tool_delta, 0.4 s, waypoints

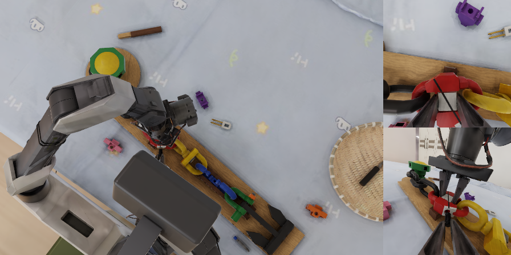R -87 1146 128, 13 40 91, 97 -26 -2, 10. L -86 1140 196, 0 100 -1, 86 0 -51, 27. Camera 1190, 0 98 18, 100 0 0

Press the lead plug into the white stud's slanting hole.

R504498499500500500490 L500500500500500500473
